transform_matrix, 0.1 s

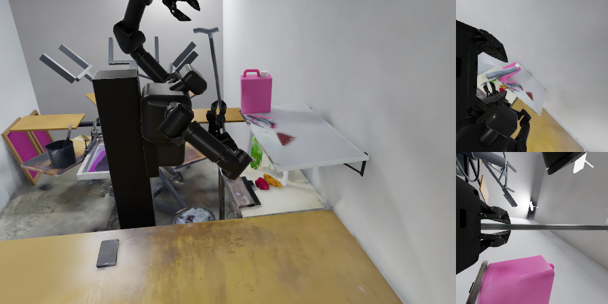R 251 230 476, 29 84 47, 93 -36 7, 20. L 132 134 919, 75 -29 -60, -60 -68 -43, 80. Camera -45 -1467 1060, 18 87 -46, 98 -20 0
right matrix: -0.222 0.932 0.287 0.251 -0.417 -0.357 0.836 0.230 0.881 0.066 0.468 0.476; gripper: 0.020
left matrix: 0.281 -0.601 0.748 0.132 -0.678 -0.676 -0.289 0.134 0.679 -0.426 -0.598 0.919; gripper: 0.080

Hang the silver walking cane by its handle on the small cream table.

right matrix: -0.258 0.911 0.323 0.254 -0.429 -0.408 0.806 0.239 0.866 0.069 0.495 0.472; gripper: 0.000
left matrix: 0.335 -0.576 0.746 0.134 -0.664 -0.706 -0.247 0.143 0.668 -0.412 -0.619 0.907
